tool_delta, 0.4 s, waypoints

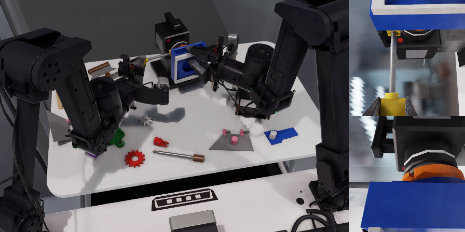R 40 556 680, -84 -1 54, 1 100 2, 27. L -83 558 653, 32 -2 95, -2 100 3, 26. Camera 698, 0 76 65, 100 0 0

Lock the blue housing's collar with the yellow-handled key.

R500500500500500500488 L510500507500501500489
